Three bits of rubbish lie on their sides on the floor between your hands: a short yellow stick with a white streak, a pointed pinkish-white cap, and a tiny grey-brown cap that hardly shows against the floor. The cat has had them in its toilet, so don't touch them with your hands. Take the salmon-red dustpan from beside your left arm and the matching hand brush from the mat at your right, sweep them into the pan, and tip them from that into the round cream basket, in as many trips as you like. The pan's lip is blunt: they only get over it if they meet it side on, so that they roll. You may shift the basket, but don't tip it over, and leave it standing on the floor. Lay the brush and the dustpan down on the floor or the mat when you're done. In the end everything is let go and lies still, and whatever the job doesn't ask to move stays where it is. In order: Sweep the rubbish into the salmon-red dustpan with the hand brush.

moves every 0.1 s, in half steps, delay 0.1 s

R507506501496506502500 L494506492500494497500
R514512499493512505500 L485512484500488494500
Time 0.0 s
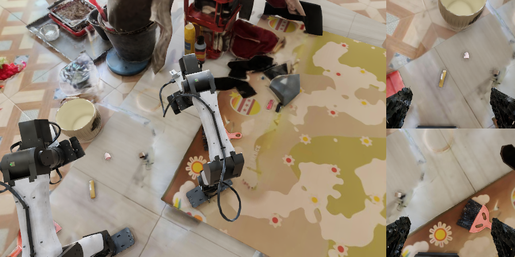C561 R501685382479590537585498552094 L399677326474587541586502551094

R533530499484530510500 L466530463499470486500
R549546495473546513500 L449538443501454477500
R563562494463564521491 L433548424505436470492
R569568490458574525491 L427550416509428465492
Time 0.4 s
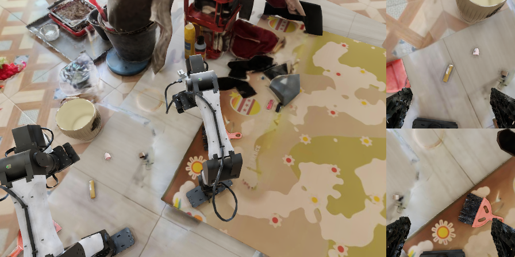C561 R507689382482592534592504538092 L392684319473591531576500565092

R570578486451578529492 L425556415510424464492
R570578483450580531500 L426560418511422462495
R568578479450580534493 L427562422511422462493
R565576477450582534495 L426562423510422464500
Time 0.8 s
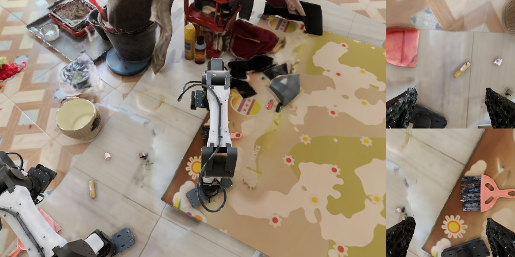C561 R521701381483596522598519495082 L377695302479596519539490591081

R562576477450582534493 L422566428508424462494
R561574478450582534495 L419572428507424461500
R561574478450582534493 L418574424505422460494
R561572478450582534500 L419574423505420460495
